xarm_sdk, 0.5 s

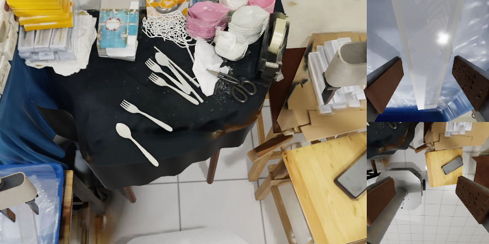R 430 -378 319, 1 1 -100, -2 -100 -1, 84. L 389 451 -157, -24 -11 -96, 17 -98 7, 64. Camera 59 17 1119, 40 -5 -91, -13 -99 0
right.set_servo_cartesian([429.8, -378.0, 319.0, -179.4, -0.3, -0.9])
right.set_gripper_position(850)
left.set_servo_cartesian([388.8, 450.8, -156.6, 175.9, 15.0, 9.0])
left.set_gripper_position(643)

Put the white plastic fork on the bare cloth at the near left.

right.set_servo_cartesian([429.9, -378.0, 319.1, -179.3, -0.3, -0.9])
left.set_servo_cartesian([427.4, 414.5, -85.2, 178.1, 11.6, 20.4])
left.set_gripper_position(638)
